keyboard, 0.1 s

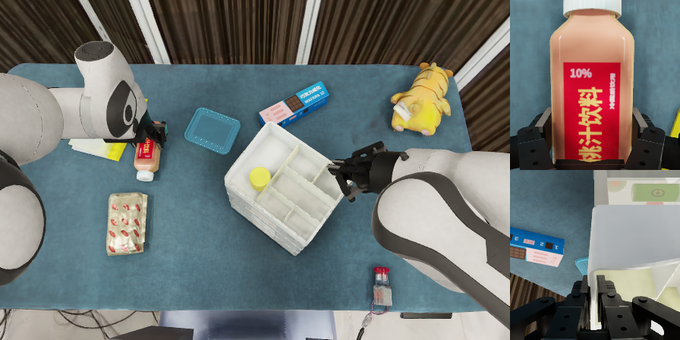R 157 603 230, -50 77 39, -61 0 -79, 5. L -296 812 379, 1 99 -12, -100 1 1, 54. Camera 845, -1 94 35, 100 1 0

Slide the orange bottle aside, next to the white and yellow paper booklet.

R> x5 L> x40
